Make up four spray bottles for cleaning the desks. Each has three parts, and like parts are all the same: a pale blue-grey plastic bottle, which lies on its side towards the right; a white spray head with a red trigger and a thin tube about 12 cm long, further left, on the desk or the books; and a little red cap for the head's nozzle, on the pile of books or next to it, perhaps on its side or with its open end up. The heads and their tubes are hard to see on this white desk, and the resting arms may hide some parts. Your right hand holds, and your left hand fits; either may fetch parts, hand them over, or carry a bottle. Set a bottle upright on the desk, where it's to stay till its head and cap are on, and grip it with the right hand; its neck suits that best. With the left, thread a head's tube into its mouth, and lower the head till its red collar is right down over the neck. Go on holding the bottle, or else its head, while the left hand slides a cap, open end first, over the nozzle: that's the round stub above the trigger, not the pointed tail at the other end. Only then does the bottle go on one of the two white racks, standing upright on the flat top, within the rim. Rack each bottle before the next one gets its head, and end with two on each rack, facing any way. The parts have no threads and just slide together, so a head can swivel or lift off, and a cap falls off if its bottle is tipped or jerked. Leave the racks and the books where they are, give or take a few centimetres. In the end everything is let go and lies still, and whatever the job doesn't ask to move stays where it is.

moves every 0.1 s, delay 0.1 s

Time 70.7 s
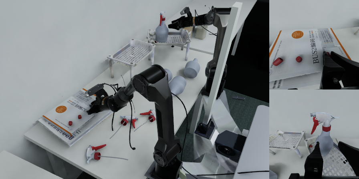C538 R558647609414532540543501590059 L453685457440558554567501574014

L502507495498499498500
L502507495498499498500
R495499504 L502505496498499497500
R489499507501501501500 L501503497498499497500
R479499512 L501502498498499497514
R471500516502501501500 L501500499498499498500
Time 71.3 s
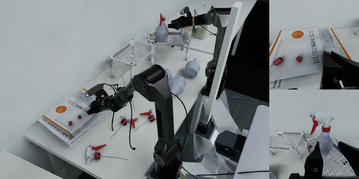C538 R557647610414531540543500590059 L453685456440559554567501574017

R471501517 L500497501499500499496
R474502516 L498493504501500501490
R482502512 L499493505501501501507
R487501508 L500492506501501501511
R493500505 L500491507501501501506
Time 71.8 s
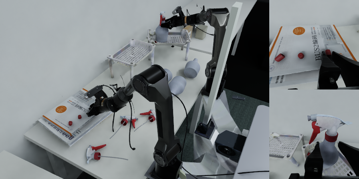C538 R546648615414530540542499591059 L453687455441562551566501575025

R496499504 L500491506
R498499503500502500461 L501485504
R498499503499502500461 L503479502
R499499503499502500477 L498474492503497501506
R499500502499502500483 L493469484505494502506
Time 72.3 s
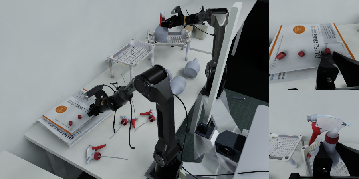C538 R545648616414530541542498591037 L454686453443565549566501575030

R499501501499502500484 L487474476505492503500
R499501500500501500485 L483482472504491503500
R500501500500501500485 L483487474502492504500
L486488479502494504500
L488488484502496504500
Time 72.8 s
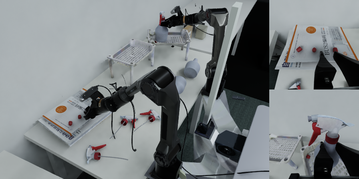C538 R545648616415530542544499590035 L450681443438565544557499582034

L491488491502497504500
L492488494502498504500
L492488494502498505500
L492488493502498505500
L492488493502498505500
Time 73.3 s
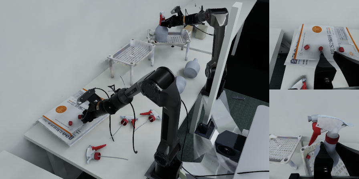C538 R545648616415530543544499590035 L448682438436565540553500585034

L491487494502498505500
L491487494502498505500
L492487495502498505500
L493487498502499505500
L494488500503500505500
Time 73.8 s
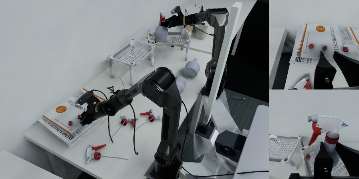C538 R545648616415530543544499590035 L446682435435566538551501586034

L495488501503500505500
L495487502503500505500
L495486503503500505500
L495486503503500505500
L495488503503500505500
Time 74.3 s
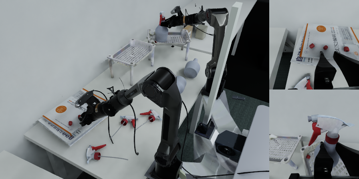C538 R545648616415530543544499590035 L446681434434565538551501586034

L496492502502500503500
L498495501
L499498500
hold
hold
